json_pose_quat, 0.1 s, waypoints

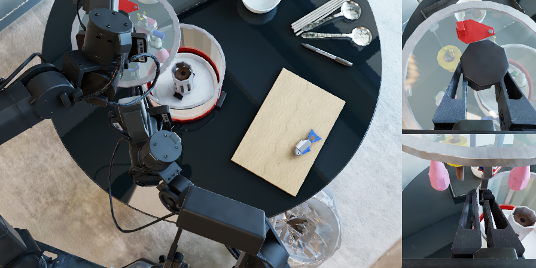R 397 215 248, 85 50 -19, 51 -86 1, 5. L 472 257 337, 75 23 -62, 29 -96 -1, 26. Camera 239 19 960, 15 6 -99, 34 -94 0
{"right": {"position": [0.397, 0.215, 0.248], "rotation": [0.163, -0.742, -0.205, -0.617], "gripper": 0.005}, "left": {"position": [0.472, 0.257, 0.337], "rotation": [0.068, -0.890, -0.130, -0.431], "gripper": 0.026}}

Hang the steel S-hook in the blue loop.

{"right": {"position": [0.401, 0.216, 0.246], "rotation": [0.160, -0.739, -0.211, -0.620], "gripper": 0.000}, "left": {"position": [0.471, 0.256, 0.337], "rotation": [0.070, -0.890, -0.131, -0.431], "gripper": 0.000}}
